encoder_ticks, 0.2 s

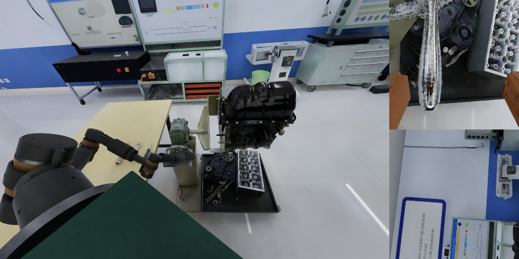R joints 142 14 150 136 101 -88 -33, 107 -494 620, 99 1 15, 15 -1 -99, 72. L joints 39 37 5 -124 -3 67 -135, 431 365 -38, 62 -7 -78, 50 -73 47, 41. Base. Head 35 43. Camera 91 32 625, 59 46 -66, 57 -82 -6
3665,2206,3755,3594,3201,1042,1669,72,2489,2471,2104,634,2013,2810,508,41,0,0,2048,2446,2538

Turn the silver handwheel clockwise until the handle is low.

3665,2206,3755,3594,3201,1042,1669,72,2516,2462,2115,641,2052,2789,495,41,0,0,2048,2446,2537
